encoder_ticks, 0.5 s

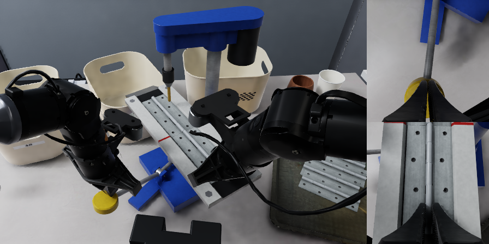R joints 62 72 -52 -19 46 36, 210 -78 192, 46 24 -85, 47 -88 0, 7. L joints -47 89 -59 0 60 -2, 227 120 122, 10 -8 -99, -60 -80 0, 0. Camera -116 6 597, 73 -5 -68, -7 -100 0
2756,2872,1461,1835,2572,2461,7,1516,3060,1371,2048,2728,2029,0

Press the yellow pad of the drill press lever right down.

2676,3027,1322,1892,2553,2353,0,1516,3060,1371,2048,2728,2029,0
